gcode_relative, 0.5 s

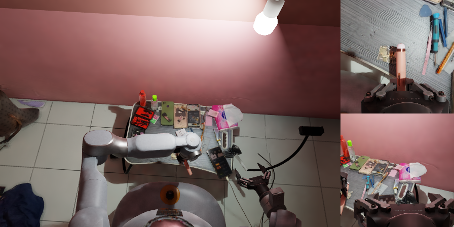R 302 -332 227, 79 21 -58, 26 -97 0, 102. L 360 -75 53, 1 0 -100, 40 -92 0, 17. Camera 76 0 1309, 40 0 -92, 2 -100 1

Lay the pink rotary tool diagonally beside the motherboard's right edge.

T2 G91 G1 X-10.9 Y-36.8 Z-8.3 A0.2 B-0.1 C15.2 S0.0
